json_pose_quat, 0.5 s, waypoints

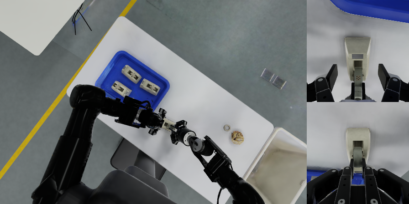R 272 -2 80, -6 42 -90, -99 -15 0, 18. L 262 64 82, 5 -33 -94, 99 14 0, 71. Camera 306 148 1003, 3 2 -100, 56 -83 0
{"right": {"position": [0.272, -0.002, 0.080], "rotation": [0.143, -0.738, 0.638, 0.166], "gripper": 0.018}, "left": {"position": [0.262, 0.064, 0.082], "rotation": [0.129, 0.645, 0.745, -0.113], "gripper": 0.071}}

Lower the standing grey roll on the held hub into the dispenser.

{"right": {"position": [0.272, -0.003, 0.078], "rotation": [0.142, -0.738, 0.639, 0.166], "gripper": 0.000}, "left": {"position": [0.263, 0.056, 0.077], "rotation": [0.129, 0.643, 0.746, -0.114], "gripper": 0.072}}
